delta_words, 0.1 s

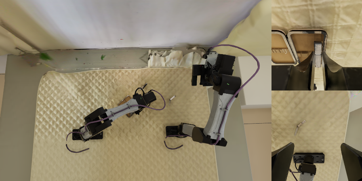R 339 801 215, -1 90 44, 100 -1 4, 87. L -6 1083 78, 0 100 0, 68 -1 -74, 12. Camera 1111, 0 98 19, 100 0 0

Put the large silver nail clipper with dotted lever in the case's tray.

R right 0 L left 2 down 3 away 1 tipaway 0 close 12
